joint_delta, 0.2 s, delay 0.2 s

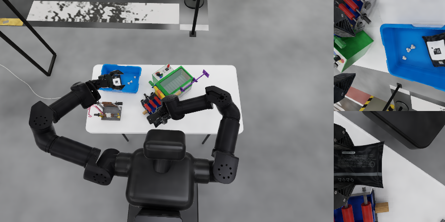R joints -96 -17 117 -112 -37 46 35, 359 50 101, 4 15 -99, 79 60 12, 58. L joints -143 68 -158 -105 -139 -4 23, 562 315 264, 53 -47 -71, 83 15 53, 70. Camera -40 -22 1294, 36 2 -93, 6 -100 0

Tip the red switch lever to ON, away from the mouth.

R538609470770604349647493 L499502499499498500500501
